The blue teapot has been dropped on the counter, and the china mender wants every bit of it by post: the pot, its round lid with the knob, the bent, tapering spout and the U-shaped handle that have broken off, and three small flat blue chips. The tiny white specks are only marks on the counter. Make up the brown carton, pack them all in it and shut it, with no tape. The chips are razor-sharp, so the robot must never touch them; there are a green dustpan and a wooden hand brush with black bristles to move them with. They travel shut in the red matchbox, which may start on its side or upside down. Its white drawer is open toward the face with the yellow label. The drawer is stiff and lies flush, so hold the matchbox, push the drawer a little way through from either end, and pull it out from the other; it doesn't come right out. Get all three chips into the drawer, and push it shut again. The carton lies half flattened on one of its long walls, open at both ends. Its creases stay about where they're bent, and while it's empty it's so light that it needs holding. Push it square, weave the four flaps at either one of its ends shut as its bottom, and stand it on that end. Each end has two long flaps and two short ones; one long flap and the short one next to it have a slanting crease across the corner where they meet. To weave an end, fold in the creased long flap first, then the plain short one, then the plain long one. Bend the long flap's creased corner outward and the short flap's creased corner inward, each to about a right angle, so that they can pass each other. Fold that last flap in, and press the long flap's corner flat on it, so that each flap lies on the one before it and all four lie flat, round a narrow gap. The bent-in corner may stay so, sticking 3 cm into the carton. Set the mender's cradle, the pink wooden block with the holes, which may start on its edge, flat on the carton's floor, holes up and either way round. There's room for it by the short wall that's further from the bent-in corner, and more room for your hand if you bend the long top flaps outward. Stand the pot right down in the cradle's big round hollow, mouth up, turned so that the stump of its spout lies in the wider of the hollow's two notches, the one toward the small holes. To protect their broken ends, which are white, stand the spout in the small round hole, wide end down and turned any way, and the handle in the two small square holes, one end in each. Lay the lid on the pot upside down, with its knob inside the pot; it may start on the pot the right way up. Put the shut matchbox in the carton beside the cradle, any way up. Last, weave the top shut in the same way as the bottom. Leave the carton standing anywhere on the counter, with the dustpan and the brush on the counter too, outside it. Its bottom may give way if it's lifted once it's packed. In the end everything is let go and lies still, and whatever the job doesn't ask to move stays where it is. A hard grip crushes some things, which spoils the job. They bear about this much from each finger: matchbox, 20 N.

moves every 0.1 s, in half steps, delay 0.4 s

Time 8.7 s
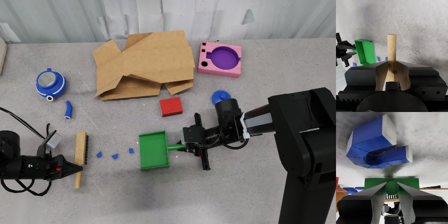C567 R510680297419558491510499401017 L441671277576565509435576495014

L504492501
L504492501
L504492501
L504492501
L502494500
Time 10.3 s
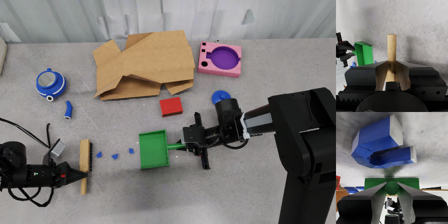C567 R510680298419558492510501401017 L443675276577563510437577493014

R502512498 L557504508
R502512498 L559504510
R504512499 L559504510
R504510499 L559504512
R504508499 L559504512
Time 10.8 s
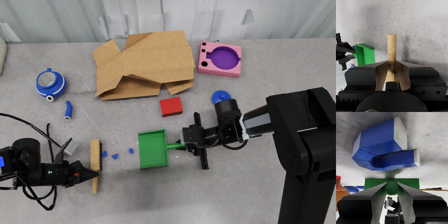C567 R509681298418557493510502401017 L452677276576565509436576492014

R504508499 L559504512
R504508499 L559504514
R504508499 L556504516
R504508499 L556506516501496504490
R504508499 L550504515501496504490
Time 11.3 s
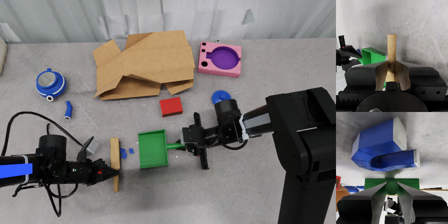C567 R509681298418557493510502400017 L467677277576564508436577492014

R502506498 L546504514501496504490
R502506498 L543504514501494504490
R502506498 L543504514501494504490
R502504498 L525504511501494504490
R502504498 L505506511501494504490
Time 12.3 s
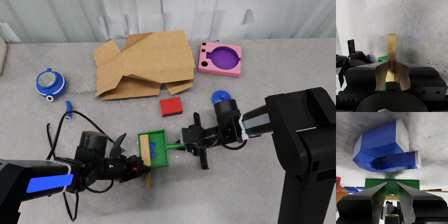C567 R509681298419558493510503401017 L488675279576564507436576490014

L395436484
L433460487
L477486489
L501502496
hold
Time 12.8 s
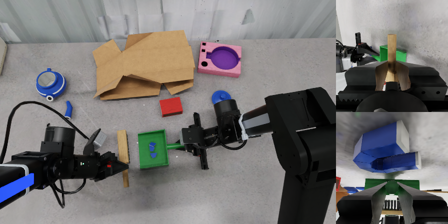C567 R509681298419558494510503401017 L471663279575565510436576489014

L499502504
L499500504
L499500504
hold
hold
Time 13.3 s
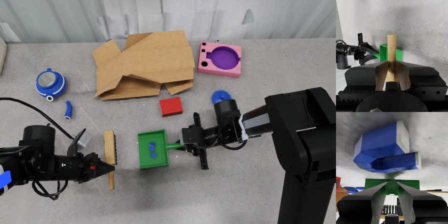C567 R509682298419558494510503401017 L466659277575565509435576490014

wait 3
R502502500498502500529 L496518455499502504490
R502502500498502500529 L492536408499502508490
R494488499497500508523 L490550382496504512490
R492486497497500508506 L487552389498504514490
R506462499497500508500 L490558428501504510490
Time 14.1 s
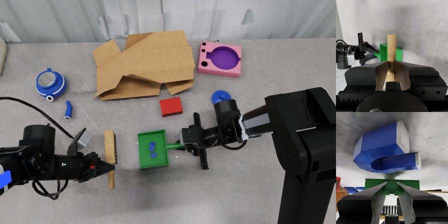C567 R511684298422562494510503401022 L466660276575565510435576492014

R520436503499500508500 L493564461
R513430520501512508500 L495550491
R502442533501524510500 L496534499
R489462537499544508540 L498516502
R487472539499562508540 L498508498
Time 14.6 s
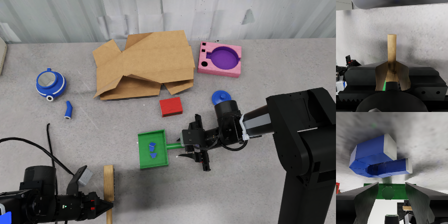C567 R513680297422562493510501400045 L464672254571570505430571491014

R484474544501570508533 L499504496500500500525
R483472552503572508514 L499502494498500500525
R480470558505572509505 L499502494498498500520
R480472556505572509500 L499500494
R480472556503572508500 L499500494
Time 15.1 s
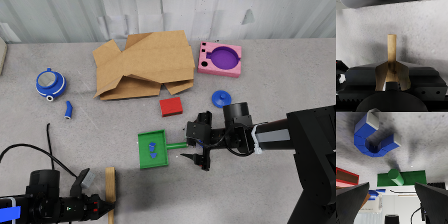C567 R514676302426564519475499403087 L464677255571571507430571493018

R481472554503572508500
R483476548503572508500
R486478544505572509500
R486478544505572509500
R486482541503572510500
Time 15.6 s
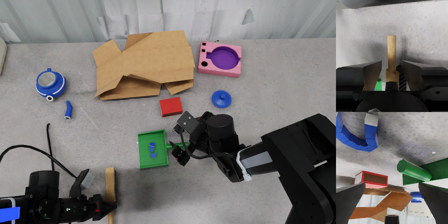C567 R511675311450567555427501432091 L464677254571571507430571493038

R483502554501548510500
R478520570501522508500
R483512552503506508500
R486494526505500509500
R484486514505498509500
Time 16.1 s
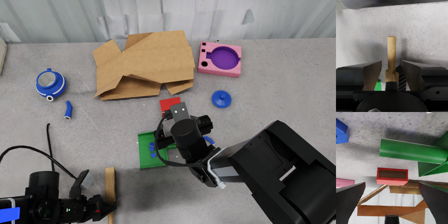C567 R509675319485566573403503478091 L464677254571571507430571492038

R484484514505498509500
R484484514505498511500
R484484512505498509500
R486486510503498508500
R491490507503498506500
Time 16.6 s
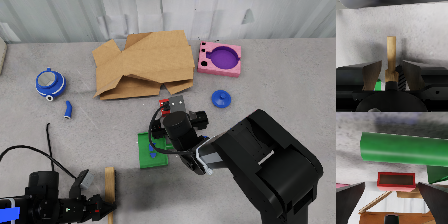C567 R509679324488567573402504481091 L464677254571571507430571492038

R494492503
R498496502
hold
hold
hold
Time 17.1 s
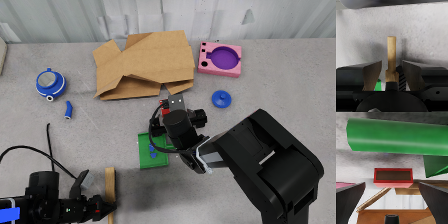C567 R507677326485565575402500480091 L464677254571571507430571492038

R511500508500480500500
R522500515500458500500
R528498520500446498500
R522498519502440498500
R505498507502458498500
R498500500502478498500
R491504495500490498500
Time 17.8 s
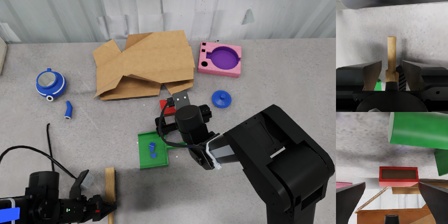C567 R512677329471565570407498464091 L464677254571570507430571492038

R493504495
R496504497
R496504497
R496504497
hold
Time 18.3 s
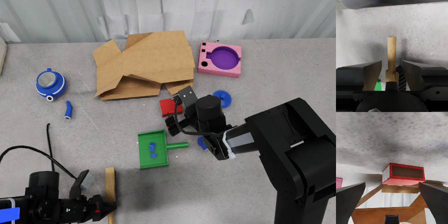C567 R513676330460564565415499448091 L464677254571570507430571492038

hold
hold
hold
R489500492498520500500
R480500485498542500500
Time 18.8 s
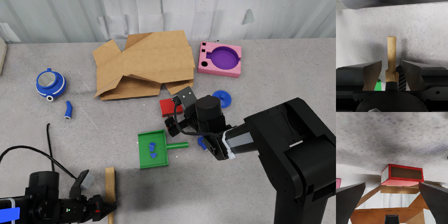C567 R512677330459565565415499447091 L464677254571570507430571492038

R474500480500556500500
R482498481500560502500
R499500492500542500500
R508500499500522500500
R514502504500510500500
R510500503500506500500
R508500503
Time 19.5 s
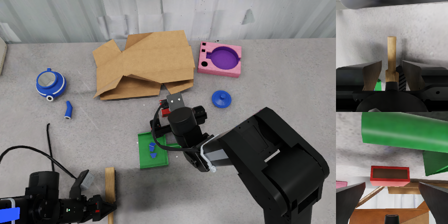C567 R505676326481565573403500475091 L464677254571570507430571492038

R508498503
R506498503
R504498503
hold
hold
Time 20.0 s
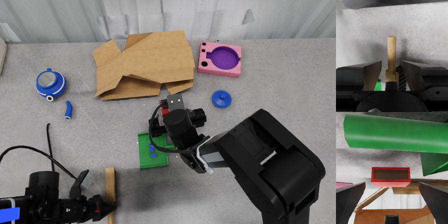C567 R507677326483565574402500478091 L464677254571570507430571492038

hold
R497518524
R494538548
R494540544
R492528527
R490512513
R493506505
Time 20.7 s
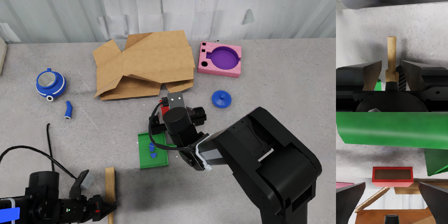C567 R507680331485565574402500481091 L464677254571570507430571492038

R496502499502498500494
R496502499502498500494
R496502499500498500488
R496504497500498500488
R496502497500498500488
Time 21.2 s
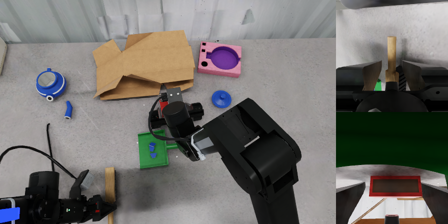C567 R506683334485565574402500481090 L464677254571570507430571492038

R496502497500498500488
R498500498500498500488
R500500500500500500488
R500500500500500500494
R500500498500500500494
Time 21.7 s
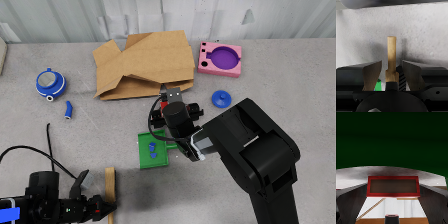C567 R506683334485565574402500480072 L464677254571570507430571492038

R500500500500500500494
R500500500500500500504
hold
hold
R500470500 L490472501
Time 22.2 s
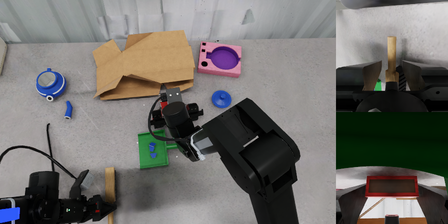C567 R506683334484565574402500480070 L464677254571570507430571492038

R498440500 L478444499
R484428498497502508500 L477432523506508499500
R473440492494504513500 L482436542511514495500
R471464488480512532500 L489440581523522491540
R473472490473518551500 L494442606532528486540
R476476495467522562500 L496444621538530485527
R475476494467524564500 L498446621538530485507
R469472494467524566500 L498448619536530487500
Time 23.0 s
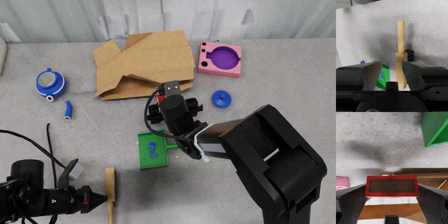C567 R502671333480567572402491482070 L459663263572569508431573501051

R465470493469522566500 L500448619536532487500
R462468495469522566500 L500446619536532485500
R460464497469524564500 L500448617536530485500
R460462497469524564500 L502452605534530485500
R460462497469524566500 L505458596534530485500
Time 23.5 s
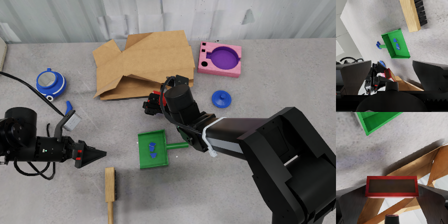C567 R496667331461569561415448504070 L457652291580559510442573535077

R462464495469522566500 L529482571522522489500
R462466495469522566500 L552502549511514491500
R462468495467522566500 L543508526503506496500
R462466495467522566500 L518504513
R458464494469522566500 L499502506
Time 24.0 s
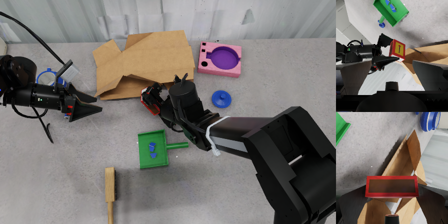C567 R487661329439558554452419533070 L457642318587548507460564566077

R460464495469522566500 L497502504
R462464495469522566500
R464462495469522566500
R464462497469524566500
R466462497469524566500
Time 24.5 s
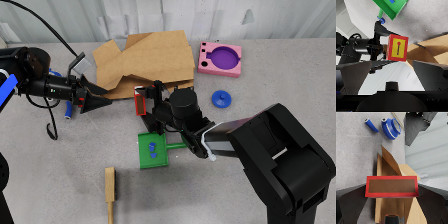C567 R479655327424537554502419558070 L462642323588547504464563569077

R480472501480516544500
R495480505491508521500
R503486510499504508500
R503494506
R501494506
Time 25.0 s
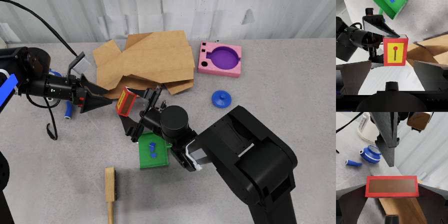C567 R469649324421512561548449572070 L463642323589546504464563569077

R501496506
R501496504
hold
hold
hold
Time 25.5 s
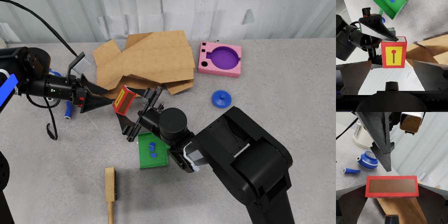C567 R470647325422510562550451571070 L463642323589546504464563569077

L520514501
L538528501500500498500
L546530500
L540522501501500496500
L526512504
L520508503
L512504502
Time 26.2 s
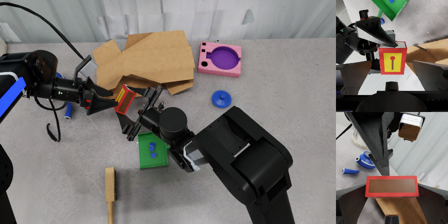C567 R470647326422510562551451571070 L468647322589545503465564568077

L506500501
L500496502502498500494
L500496500502500500494
L500496500502500500488
L500498500500500500488
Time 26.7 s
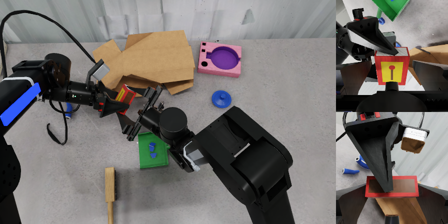C567 R470647326422510562551451571070 L473650323590544504465564568077

L500498500500500500488
L498498500500500500488
L500498500500500500488
L500498500502500500488
L500498500502500500488
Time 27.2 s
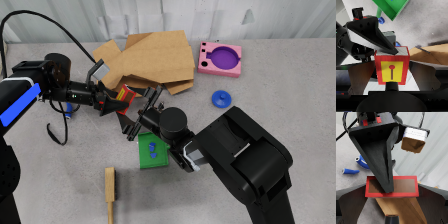C567 R470647326422510562551451571070 L473650323590544504465564568062

L500500500500500500494
L500500500500500500494
L500500500500500500494
L500500500500500500504
hold
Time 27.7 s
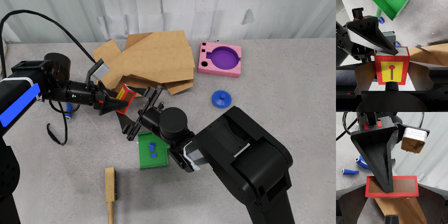C567 R470647326422509562551451571070 L472649323590544504465564569052

hold
R500502500498500498522
R500502500498500498522
R518498484500500500515
R538492471
R548488462
R546486460
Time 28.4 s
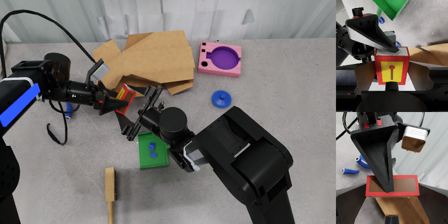C567 R470648326422511562550451571089 L472649323590544504465564569052

R526488473
R508490489
R499492496
R499494496
R499494496
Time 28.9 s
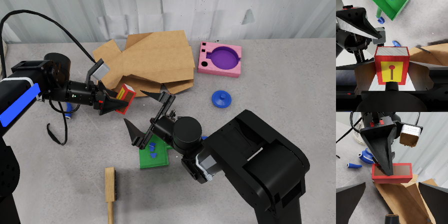C567 R479647319423511563551452571091 L472649323590544504465564569052

R499494496
R499496496
hold
hold
hold
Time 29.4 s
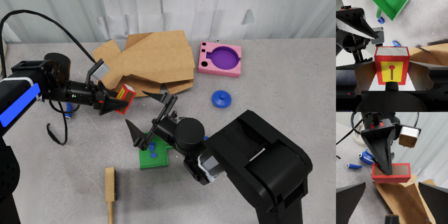C567 R479646319423510563551451571091 L472649323590544504465564569052

R522504487522486487494 L502500498514520514500
R548510476542474475494 L505498497528538530500
R562514472557468467488 L507504491537550539500
R559516468559464466488 L506510487536554543500
R555514465561462466488 L502514486536554543500
R557516465561462466488 L502514484536554543500
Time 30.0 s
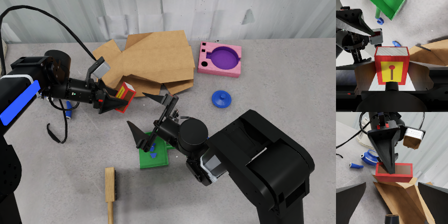C567 R483646317419508558543441568086 L473647324586550500468555577052

R553516465561462466488 L512524473536554543500
R549518466559462466488 L519534464536554543500
R540516471559462466488 L537552438537550539500
R534518472559462466488 L551568422538546535500
R494524485539476479488 L535550452525528524500
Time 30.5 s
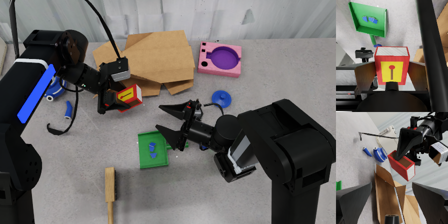C567 R498649310408509537507409540064 L476649321563577488494521598052

R458530496517488490488 L511520493515510510500
R462522501505496497488 L488504513508498503500
R485506506502502498488 L489502507
R501500508502504498488 L496504499
R501502506500502500488 L496502499
